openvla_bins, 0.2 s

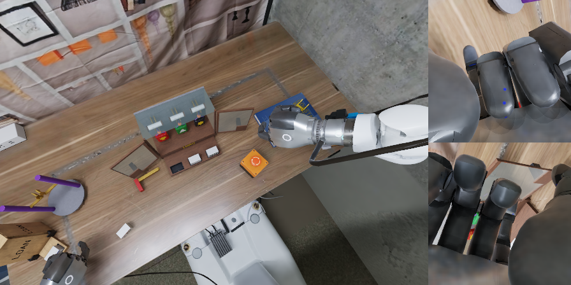R 177 -58 575, 0 -48 88, 100 1 0, 42, tips -53 -133 240, -51 -187 240, -11 -127 172, 11 -127 167, 23 -134 139. L -460 358 623, -72 -19 67, 50 -81 31, 59, tips -80 131 221, -80 203 221, -32 148 128, -13 151 125, 2 166 111. Camera 776, 0 -33 -94

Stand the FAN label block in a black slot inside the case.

128 128 128 128 128 128 116 128 128 128 128 128 128 128 128 128 128 128 128 128 128 128 151 122 130 130 131 134 167 128 128 128 128 128 128 128 128 128 128 128 128 128 128 128
